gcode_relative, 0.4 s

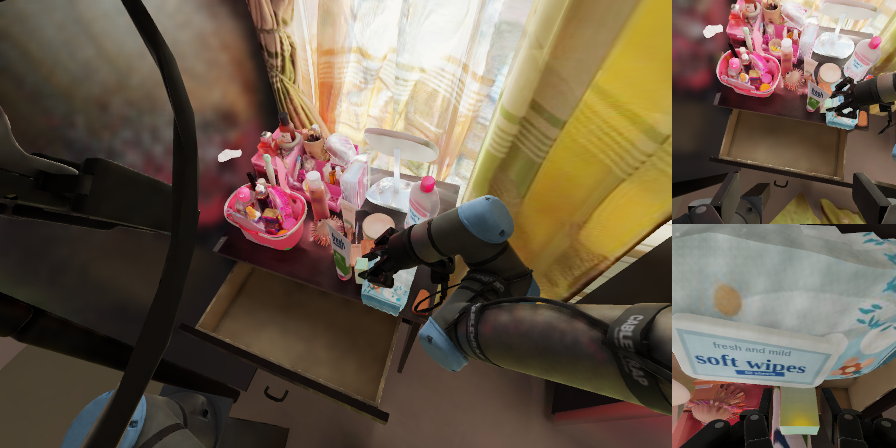R 384 62 68, 3 64 -77, -100 5 -1, 42. L 174 211 512, 42 -1 -91, -2 -100 0, 88. Camera 57 11 696, 56 18 -81, 18 -98 -10

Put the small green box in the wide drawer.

T1 G91 G1 X1.0 Y-0.3 Z-1.6 A-0.1 B0.0 C-0.1 S2.1
